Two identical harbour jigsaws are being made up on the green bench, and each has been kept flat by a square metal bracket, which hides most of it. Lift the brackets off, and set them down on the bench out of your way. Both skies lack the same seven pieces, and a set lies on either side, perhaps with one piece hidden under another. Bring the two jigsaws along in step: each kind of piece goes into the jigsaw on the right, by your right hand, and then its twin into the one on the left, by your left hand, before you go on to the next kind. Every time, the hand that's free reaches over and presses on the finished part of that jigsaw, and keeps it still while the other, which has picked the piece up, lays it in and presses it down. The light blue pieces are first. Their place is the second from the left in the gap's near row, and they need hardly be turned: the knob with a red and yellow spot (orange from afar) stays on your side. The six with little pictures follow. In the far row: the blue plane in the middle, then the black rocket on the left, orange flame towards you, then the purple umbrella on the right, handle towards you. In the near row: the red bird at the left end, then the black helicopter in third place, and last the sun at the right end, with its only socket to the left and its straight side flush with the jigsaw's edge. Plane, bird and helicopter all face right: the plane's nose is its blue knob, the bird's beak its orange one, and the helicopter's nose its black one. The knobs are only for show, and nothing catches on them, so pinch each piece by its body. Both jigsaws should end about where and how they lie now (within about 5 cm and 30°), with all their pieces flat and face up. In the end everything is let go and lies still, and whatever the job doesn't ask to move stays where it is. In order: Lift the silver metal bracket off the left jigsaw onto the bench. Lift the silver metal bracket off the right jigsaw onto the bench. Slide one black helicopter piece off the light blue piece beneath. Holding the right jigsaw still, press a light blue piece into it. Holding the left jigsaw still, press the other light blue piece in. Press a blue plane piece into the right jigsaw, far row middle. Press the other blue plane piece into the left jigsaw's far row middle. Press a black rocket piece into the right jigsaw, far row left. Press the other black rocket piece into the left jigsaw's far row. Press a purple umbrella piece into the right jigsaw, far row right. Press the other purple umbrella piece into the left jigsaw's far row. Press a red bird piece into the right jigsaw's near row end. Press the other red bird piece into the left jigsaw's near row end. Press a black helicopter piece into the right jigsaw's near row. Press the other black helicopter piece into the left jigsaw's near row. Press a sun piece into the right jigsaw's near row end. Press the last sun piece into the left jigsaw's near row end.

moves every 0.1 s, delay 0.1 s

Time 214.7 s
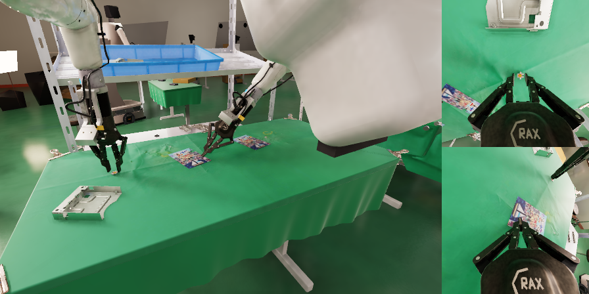C524 R484595436437572470424450541000e600504460 L412598411499600504400499501029e422479358

R499501499 L499500506
L502498508
L504498509
L504498509
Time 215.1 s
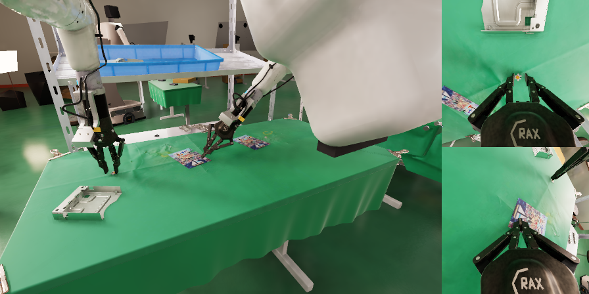C524 R483596435437571470424450542000e600504460 L410598410498600504400498501029e422479357

L504498509
L504498509
L503498507
L503498505
L502499503
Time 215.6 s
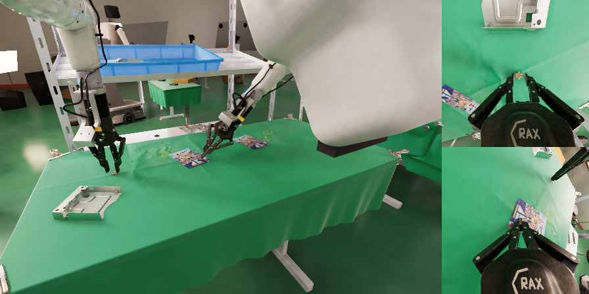C524 R483596435436571470424450542000e600504460 L411598411499600505400499501029e422479357

L501499502
hold
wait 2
L500502501
L500505501
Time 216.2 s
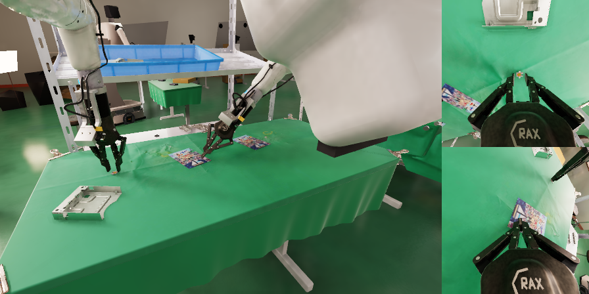C524 R483596435437571470424450542000e600504460 L411598412499600505400499501029e422479357

L500506500
L500505499
L499504499499501501492
L499503498499501501492
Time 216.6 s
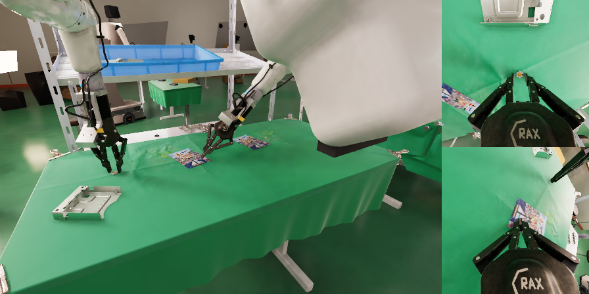C524 R483596435437571470424450542000e600504460 L412599413499600506400499501028e423480358

L499502498499501500488
L499502497499500500492
L500501497500500500495
L501501497
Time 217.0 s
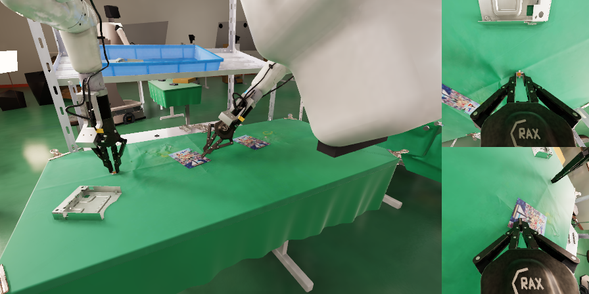C524 R483596435437571470424450542000e600504460 L412600413499600506400499502017e423480359

L498501497
L499501499
hold
hold
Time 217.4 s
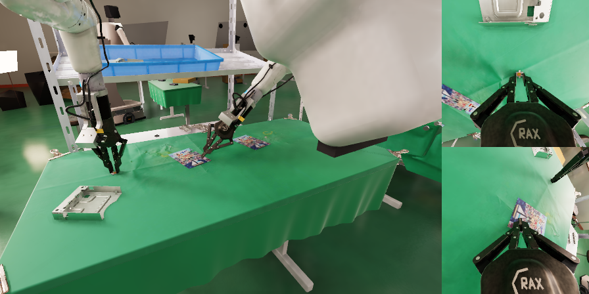C524 R483596435437571470424450542000e600504460 L412600413499600506400499502017e423480358

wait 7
R500502500 L505492503499498500493
R500503500 L510483506500497500493
R500504499 L519478516501496500494
R500503499 L523479521501494500504
